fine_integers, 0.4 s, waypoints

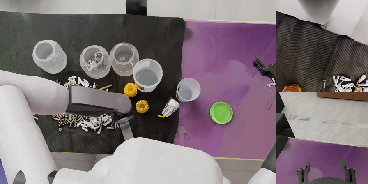R 474 -316 217, 80 23 -56, 27 -96 0, 70. L 211 133 33, 0 0 -100, -50 87 0, 9. Camera 108 55 1270, 17 3 -99, 18 -98 0
47429,-31621,21656,-26381,-3619,-14043,7040,21133,13316,3320,-8076,30328,27,869

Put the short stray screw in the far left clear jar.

47429,-31621,21656,-26381,-3619,-14043,7040,21045,13353,692,-8084,30311,57,928
